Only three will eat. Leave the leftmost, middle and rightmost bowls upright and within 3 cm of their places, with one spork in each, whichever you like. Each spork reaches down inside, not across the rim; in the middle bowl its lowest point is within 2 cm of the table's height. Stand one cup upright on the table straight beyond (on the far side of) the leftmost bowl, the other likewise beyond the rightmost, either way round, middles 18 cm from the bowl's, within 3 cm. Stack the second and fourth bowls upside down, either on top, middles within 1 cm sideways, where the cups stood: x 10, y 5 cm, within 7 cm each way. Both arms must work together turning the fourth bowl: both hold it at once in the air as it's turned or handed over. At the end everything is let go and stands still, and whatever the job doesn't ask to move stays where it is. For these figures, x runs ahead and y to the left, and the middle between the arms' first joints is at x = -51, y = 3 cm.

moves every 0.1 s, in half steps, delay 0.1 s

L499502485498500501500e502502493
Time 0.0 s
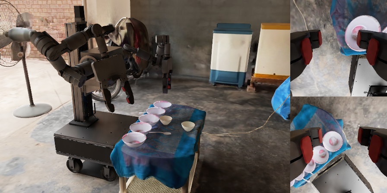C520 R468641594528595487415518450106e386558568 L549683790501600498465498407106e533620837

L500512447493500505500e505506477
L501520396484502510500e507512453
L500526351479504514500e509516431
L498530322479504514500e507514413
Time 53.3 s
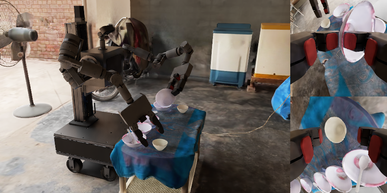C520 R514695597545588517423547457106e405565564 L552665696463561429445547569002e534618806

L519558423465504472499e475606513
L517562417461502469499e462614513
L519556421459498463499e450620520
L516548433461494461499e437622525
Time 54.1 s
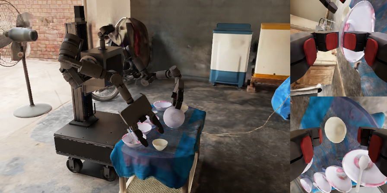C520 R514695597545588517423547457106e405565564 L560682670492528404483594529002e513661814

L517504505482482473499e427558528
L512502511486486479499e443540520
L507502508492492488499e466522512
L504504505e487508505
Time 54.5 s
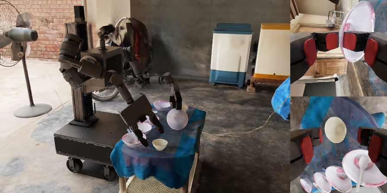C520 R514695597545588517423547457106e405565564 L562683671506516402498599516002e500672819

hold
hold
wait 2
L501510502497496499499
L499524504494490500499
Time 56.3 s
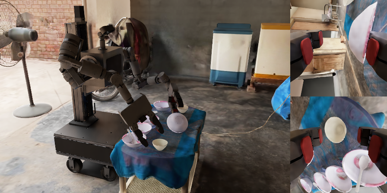C520 R514695597545588517423547457106e405565564 L563685672512524404496597524104e497674821

L500520513524498502500
L501526515524498502500
L501520510517500500500
L501518510517500500500
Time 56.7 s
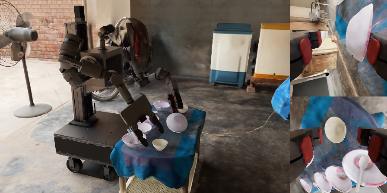C520 R514695597545588517423547457106e405565564 L562689673512540409494592540106e503670819

L500522513522500503500
L501524515525500504500
L501514508515500501500
L501514508515500501500
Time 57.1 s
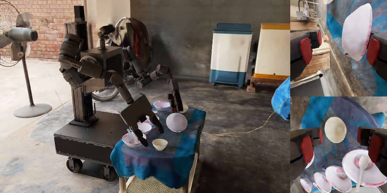C520 R514695597545588517423547457106e405565564 L562692676511553416493585552106e510665816

L500520513520500502500
L499522515524500502500
L501514510515500501500
L501514510515500501500
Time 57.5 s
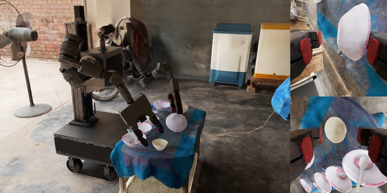C520 R514695597545588517423547457106e405565564 L561697678510564424492577563106e515659811

L499522515520500503500
L499522515524500502500
L499512509515500501500
L500512511515500501500
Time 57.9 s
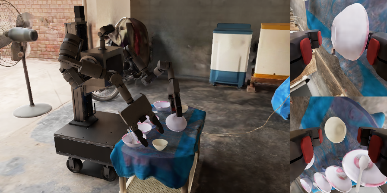C520 R514695597545588517423547457106e405565564 L561701680508574433491567573106e520653806

L499520515520500503500
L500520517522500503500
L498520513522500503500
L498522513522500503500
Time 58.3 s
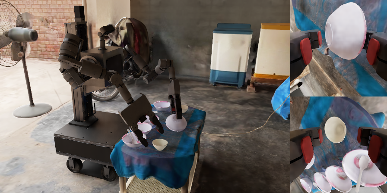C520 R514695597545588517423547457106e405565564 L561705684507583444489556582106e523646799

L500510506513502502500
L501504508511500500500
L498504513513500502500
L498504518511500502500
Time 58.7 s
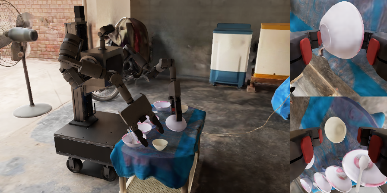C520 R514695597545588517423547457106e405565564 L560708685506588454489547588106e525639793

L495502523509500501500
L497500527508500499500e512480509
L497498527506500500500e514480514
L498488524
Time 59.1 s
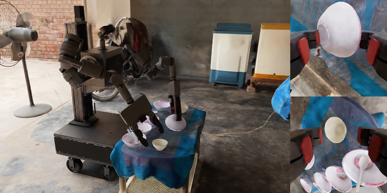C520 R514695597545588517423547457106e405565564 L560707689506591459489541590106e526634792

L499480522
L499488515
L500484506
L501476502498500501500
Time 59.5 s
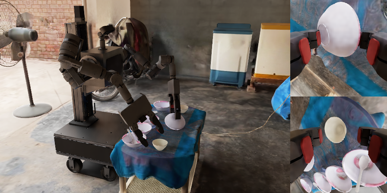C520 R514695597545588517423547457106e405565564 L559706694505592461489540591106e528633794

L500478500
L500478500496500499500
L501474502
L501480502
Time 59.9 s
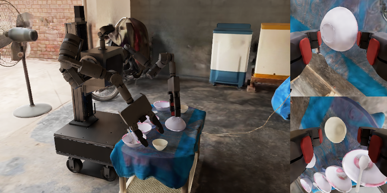C520 R514695597545588517423547457106e405565564 L559700693505591459489542590106e528632795

L501480502496500499500
L500474500
L501480502
L499480503496500499500
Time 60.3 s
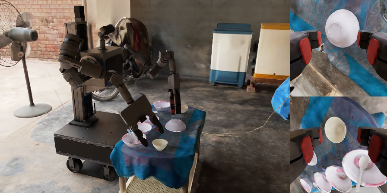C520 R514695597545588517423547457106e405565564 L559696694505590456489544589106e529632797

L499474503491500499500
L501474504489500500500
L502476506491500499500
L499474504491500499500
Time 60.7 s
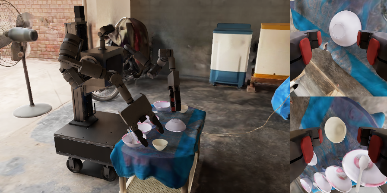C520 R514695597545588517423547457106e405565564 L559690694506587451489549586106e530633800

L499474504491500499500
L501488502
L501498502
hold
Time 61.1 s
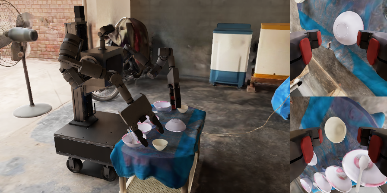C520 R514695597545588517423547457106e405565564 L559686695507584447490554584106e530634804

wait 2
L495502493497498503500e499506503
L480504473489492512500e494518506
L460504448480482526500e487532511
L447502428470474542500e481546517
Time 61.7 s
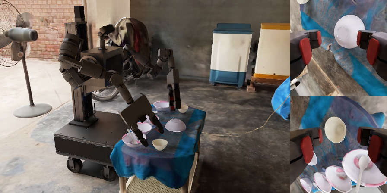C520 R514695597545588517423547457106e405565564 L556687691503582443482557581106e529637805

L443494416464468555500e474554522
L445480411461462563500e469562526
L457466414460456572500e462566530
L478454425458454579500e454566533
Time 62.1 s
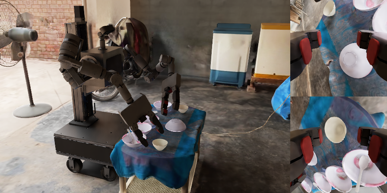C520 R514695597545588517423547457106e405565564 L545684674490563423440558555106e523649810

L505448441457452583500e449566537
L530448460460450584500e448562538
L550454480464452583500e447554536
L568466499467456575500e448546533
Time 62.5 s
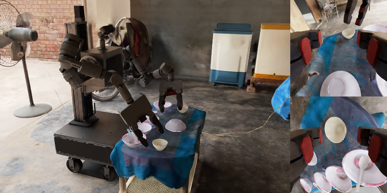C520 R514695597545588517423547457106e405565564 L548673662493531405403519514106e513662817

L573476514471462568500e453540529
L570488524475468556500e458530526
L557494524481474543500e467522520
L533500516490486525500e481514513
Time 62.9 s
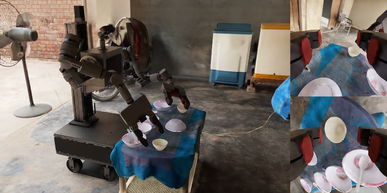C520 R514695597545588517423547457106e405565564 L562668665509511401404474488106e504669822

L513500506494494508500e493504505
hold
hold
hold
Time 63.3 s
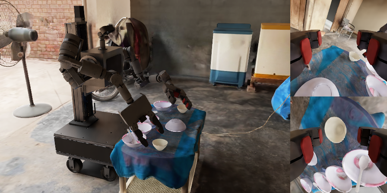C520 R514695597545588517423547457106e405564564 L566668667514508401407466484106e502671824

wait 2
R503500497500502500500e504500501
R511502488499508504500e520496508
R517502477498516511500e542492517
R522504473498524518500e561492527
R531502479498532520500e577492538
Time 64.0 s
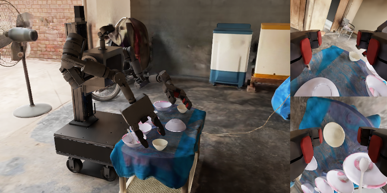C520 R516695592541590512417542463106e411564567 L566668667514508401407466484106e502671824

R531502493499536522500e590494549
R533502514500540523500e598502561
R529502541502542525500e604510571
R518506570505544526500e603518580
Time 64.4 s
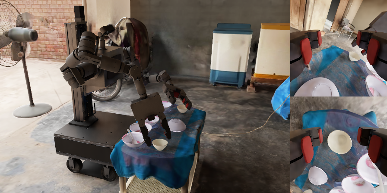C520 R524695592528596502405528489106e429563578 L566668667514508401407466484106e502671824

R505508598506544528500e597526589
R487512619508542529500e590532593
R473514633508540529500e578536593
R459516640508538529500e567540593
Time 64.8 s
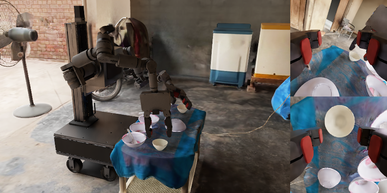C520 R524696612509600501403509521106e448568595 L566668667514508401407466484106e502671824

R448512640507534527500e552538588
R441510627507528527500e540536577
R445506607506522523500e530532566
R454504580504516518500e519524548
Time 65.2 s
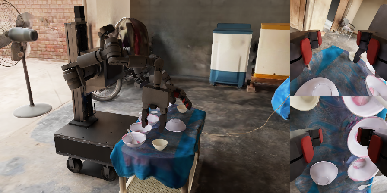C520 R514698639491599507411489543106e458576612 L566668667514508401407466484106e502671824

R472502546501510510500e510514528
R489502517e504506511
R497500503
hold
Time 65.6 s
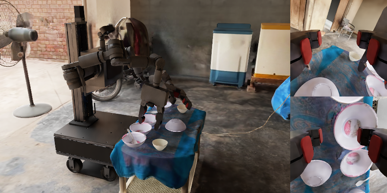C520 R509699648485598509414482548106e461579618 L566668667514508401407466484106e502671824

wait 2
R499510498500500500479
R499518498500500500479
R497524499500500500493
R497526499500500500480
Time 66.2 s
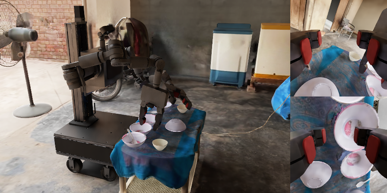C520 R509701648485598509414482548079e461579617 L566668667514508401407466485106e502671824

R497518497
R497520499e504518486
R498526501500500500486e504522486
R497520499
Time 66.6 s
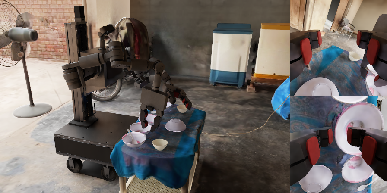C520 R508706647485598509414483548057e461582615 L566668667514508401407466485106e502671824

R496518501500500500496
R495524504500500500492
R496518501500500500526
R498518501500500500482
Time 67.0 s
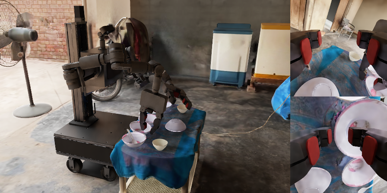C520 R507710648485598509414482548045e462584614 L566668667514508401407466484106e502671824

R496522501
R498516501500500500469e503518490
R500506500500500500460e502514493
hold
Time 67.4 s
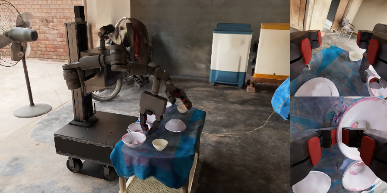C520 R507713648485598509414482548008e462586613 L566668667514508401407466485106e502671824

hold
hold
hold
R500492500
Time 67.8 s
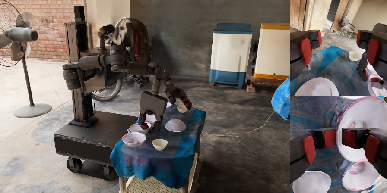C520 R507713648485598509414482548002e462586612 L566668667514508401407466485106e502671824

R500486500
R498478501
R500472500
R500470500
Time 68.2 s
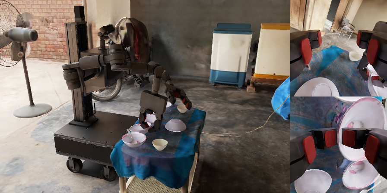C520 R507710647485599508414483548002e462585612 L566668667514508401407466485106e502671824

R498472501
R500480500
R500480500
R500476500e499500496
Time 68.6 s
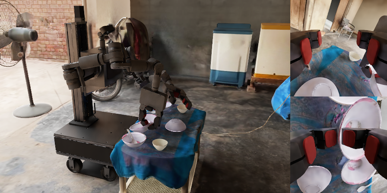C520 R507705647485599508414483549002e461583612 L566668667514508401407466485106e502671824

R501482502e501504496
R500482500
R498474501
R499480498
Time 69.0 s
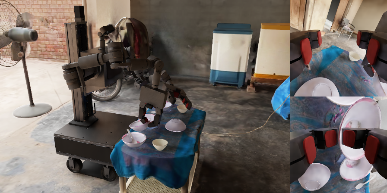C520 R507701648485598508414483548002e461582612 L566668667514508401407466485106e502671824

R502492499
hold
hold
hold
